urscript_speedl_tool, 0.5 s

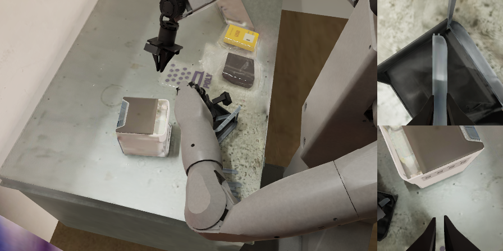R -100 822 735, -24 86 -44, -89 0 47, 9. L 86 1012 651, 41 91 10, 22 1 -97, 14. Camera 1058, 0 85 52, 100 0 0

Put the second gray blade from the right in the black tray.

speedl(in_tool([0.000, 0.000, 0.000, 0.00, 0.00, 0.00]), a=5) # right
rq_move(227) # right
speedl(in_tool([-0.013, -0.004, 0.020, 0.00, 0.00, 0.00]), a=5) # left
rq_move(255) # left
